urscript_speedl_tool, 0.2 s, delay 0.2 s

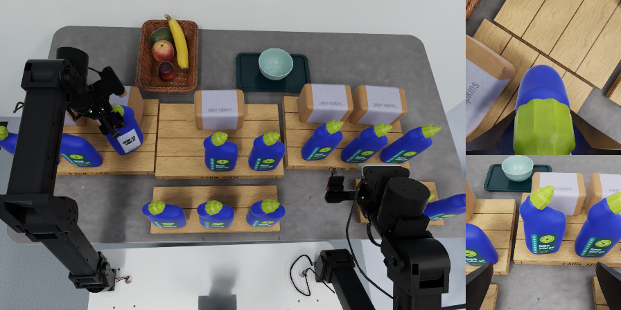R 304 636 216, -2 61 79, 100 0 2, 88. L -256 725 381, 29 94 18, 57 -2 -82, 35. Camera 932, 5 93 37, 100 -6 0

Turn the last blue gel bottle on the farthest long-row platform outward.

speedl(in_tool([0.000, 0.000, 0.000, 0.00, 0.00, 0.00]), a=5) # right
rq_move(1) # right
speedl(in_tool([-0.001, 0.001, 0.000, 0.00, 0.00, 0.00]), a=5) # left
rq_move(255) # left
